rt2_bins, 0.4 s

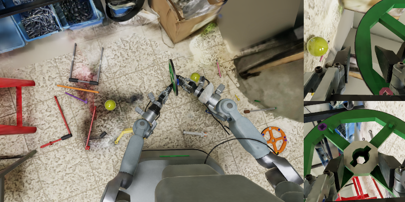R 454 3 245, 55 78 -29, -25 -18 -95, 46. L 422 2 164, 80 -60 -10, 25 18 95, 35. Camera 293 200 1105, 5 -9 -100, -1 -100 9

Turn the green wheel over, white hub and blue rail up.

0 128 128 128 128 128 128 254 117 136 130 128 128 128 166
